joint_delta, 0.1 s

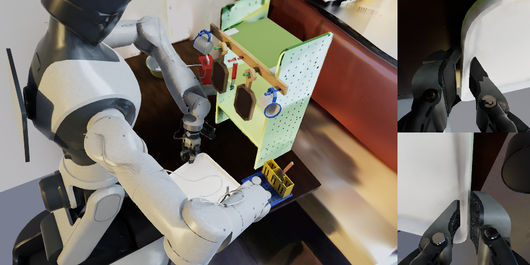R joints 27 -12 -59 -102 11 0 48, 271 -381 41, -7 23 -97, 23 -94 -24, 9. L joints 3 -85 29 -81 -88 43 -14, 273 -75 42, -26 -30 -92, 25 -94 23, 7. Camera -40 -735 1077, 31 57 -76, 88 -47 0

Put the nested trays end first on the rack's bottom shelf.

R493444508531485432506491 L524544476395370484687493
